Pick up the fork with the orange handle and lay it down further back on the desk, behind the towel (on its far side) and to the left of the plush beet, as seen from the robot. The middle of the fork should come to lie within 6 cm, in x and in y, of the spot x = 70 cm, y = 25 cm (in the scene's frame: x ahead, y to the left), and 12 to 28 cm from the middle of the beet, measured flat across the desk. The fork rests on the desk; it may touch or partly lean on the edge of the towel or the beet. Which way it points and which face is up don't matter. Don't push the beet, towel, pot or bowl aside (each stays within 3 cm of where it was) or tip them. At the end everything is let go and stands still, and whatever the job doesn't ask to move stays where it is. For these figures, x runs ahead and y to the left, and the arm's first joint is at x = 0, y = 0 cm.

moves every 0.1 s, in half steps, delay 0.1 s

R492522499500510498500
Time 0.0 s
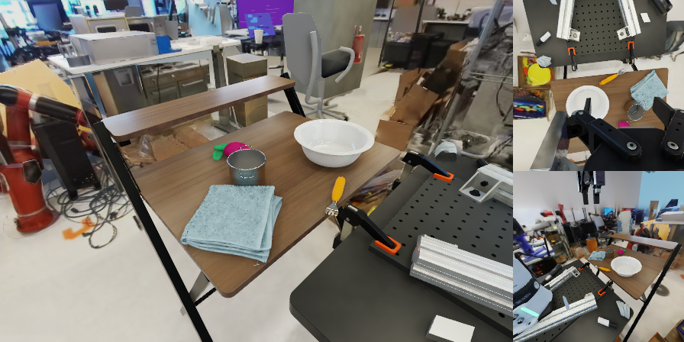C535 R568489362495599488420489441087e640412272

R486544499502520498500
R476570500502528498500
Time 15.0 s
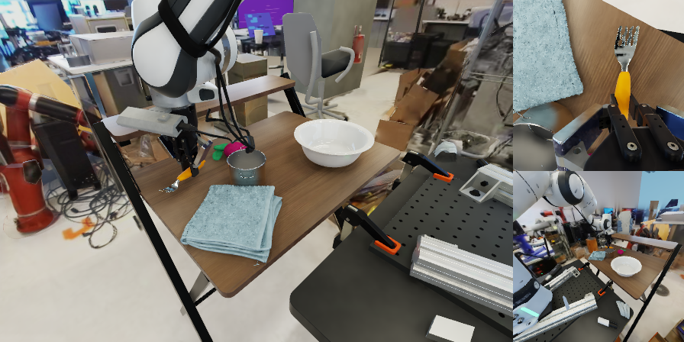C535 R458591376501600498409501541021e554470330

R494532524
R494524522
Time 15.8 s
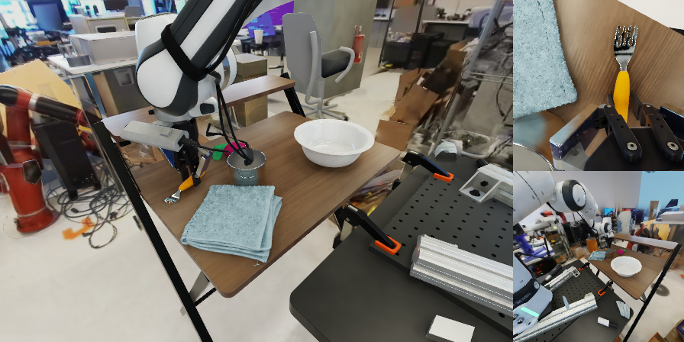C535 R457596376500600499409501541034e553475330

R502498516502504498510
R501496512
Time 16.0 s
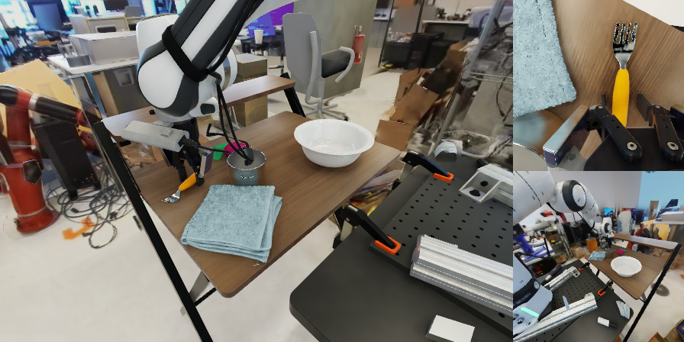C535 R457596377500600499409500542049e553475330

R501498506
R504498502
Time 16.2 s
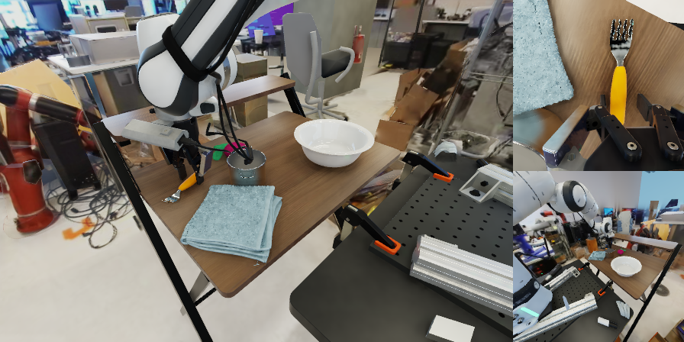C535 R457596378500600500409500543050e553476330

R506500501
R506500499
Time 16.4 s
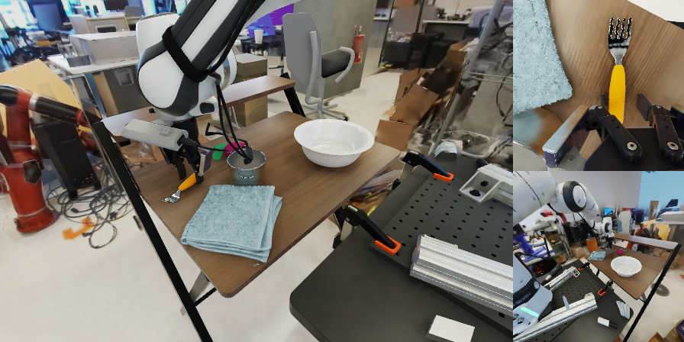C535 R457596379500600500410499543050e552476330

R504498498
R502498498
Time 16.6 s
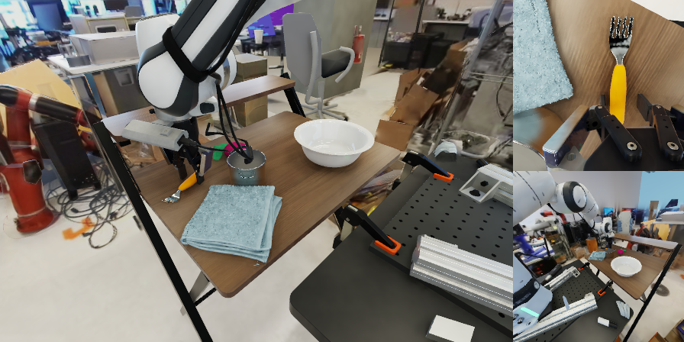C535 R457596379500600500410500543050e552476330

R502480498
R500464498
